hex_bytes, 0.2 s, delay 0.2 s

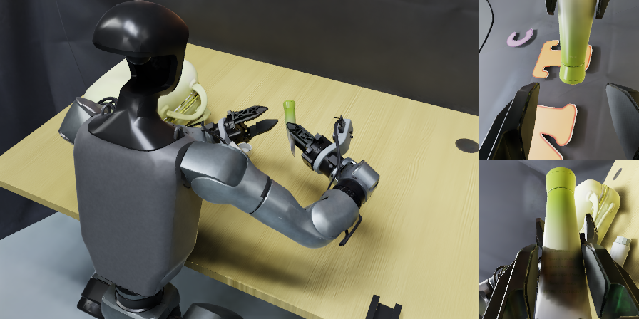R 108 625 814, -62 -12 78, 28 89 36, 32. L 62 625 869, 89 -44 -5, 43 83 35, 50. Camera 818, 0 65 76, 100 0 0

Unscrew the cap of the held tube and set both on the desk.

800800800800800800FFF7FD80A8C680F7FC7F863B
